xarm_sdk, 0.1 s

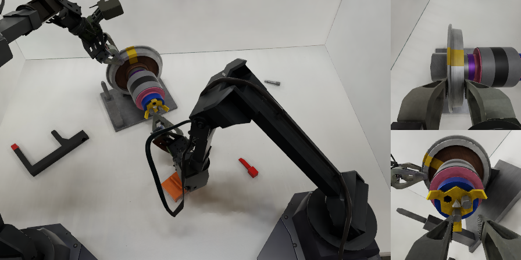R 348 32 97, 95 32 -1, 14 -44 -89, 25. L 516 125 182, 14 -47 -87, -95 -30 1, 23. Camera -119 -3 715, 56 -8 -83, -15 -99 -1
right.set_servo_cartesian([348.0, 31.7, 97.0, -90.4, -27.4, -71.5])
right.set_gripper_position(319)
left.set_servo_cartesian([515.5, 124.9, 181.5, 179.4, -29.3, -72.3])
left.set_gripper_position(291)

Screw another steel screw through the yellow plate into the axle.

right.set_servo_cartesian([353.2, 23.1, 102.0, -89.7, -27.1, -72.3])
right.set_gripper_position(326)
left.set_gripper_position(6)
